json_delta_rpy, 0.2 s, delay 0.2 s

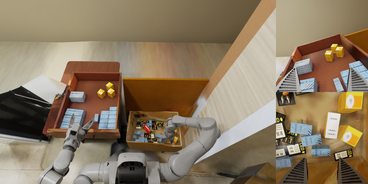R 317 -310 -266, -13 -6 -99, -9 -99 7, 74. L 328 333 226, 93 0 -38, -11 -96 -26, 119. Camera -89 -10 1136, 57 -2 -82, 0 -100 2

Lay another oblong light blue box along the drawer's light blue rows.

{"right": {"position": {"x": -2.0, "y": 0.9, "z": -14.3}, "grip": 0.62}}
